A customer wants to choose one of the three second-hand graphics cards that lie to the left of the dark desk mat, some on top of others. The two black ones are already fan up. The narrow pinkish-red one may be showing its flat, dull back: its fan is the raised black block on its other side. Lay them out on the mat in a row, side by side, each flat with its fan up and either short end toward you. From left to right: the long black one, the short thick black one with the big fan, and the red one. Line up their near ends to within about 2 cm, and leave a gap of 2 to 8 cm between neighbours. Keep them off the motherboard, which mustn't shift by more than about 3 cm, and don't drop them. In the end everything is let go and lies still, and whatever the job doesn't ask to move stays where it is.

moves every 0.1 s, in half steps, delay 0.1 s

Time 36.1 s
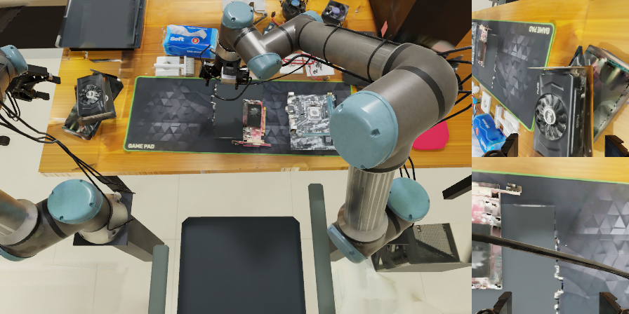C568 R481750410480598500402480501088 L356748404568570519432571481087

R226484557498484549500
R297490537498488537500
R258490529497484543500
R231492517496480549500
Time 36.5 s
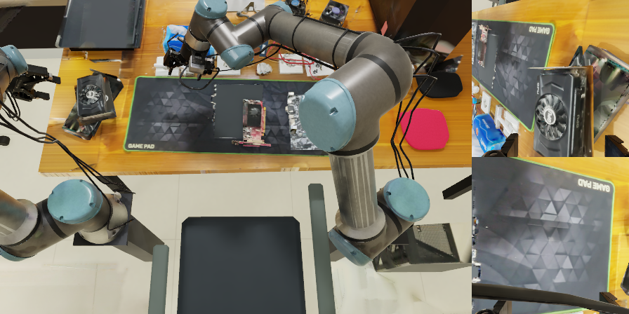C568 R451748417462592498408462496088 L356748404568570519432571481087

R281496509497482541500
R266498496495478545500
R272500480493478544500
R278502469493476544500
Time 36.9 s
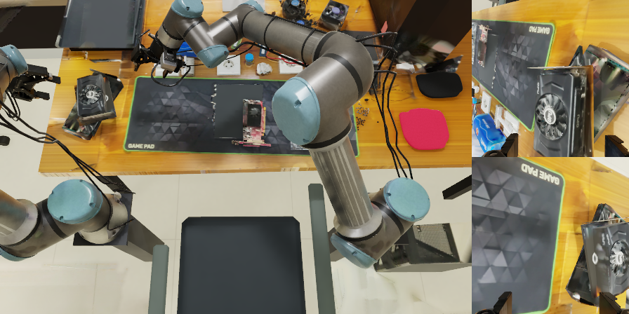C568 R423748419446584493417446490088 L356748404568570519432571481087

R304504463492478540500
R351504466495482531500
R402504473495488521500
R443504483498492512500
